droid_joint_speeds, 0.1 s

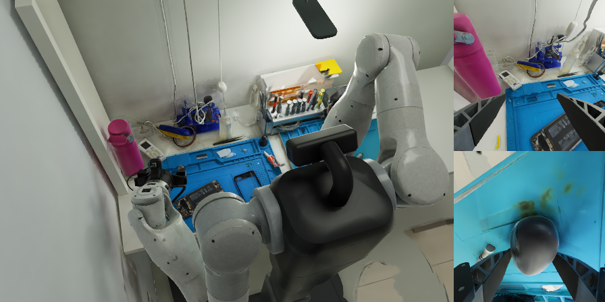R joints 23 -76 -83 -124 8 35 20, 299 -266 39, 27 -30 -92, 43 89 -16, 60. L joints 114 -83 -123 -133 10 50 -55, 355 287 177, 77 -25 -58, -28 -96 5, 80. Camera -252 271 1168, 52 -15 -84, -28 -96 0

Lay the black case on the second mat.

[0.04, 0.00, 0.00, -0.03, 0.00, 0.04, -0.02, 0.76, 0.00, 0.00, 0.00, 0.00, 0.00, 0.00, 0.00, 0.00]
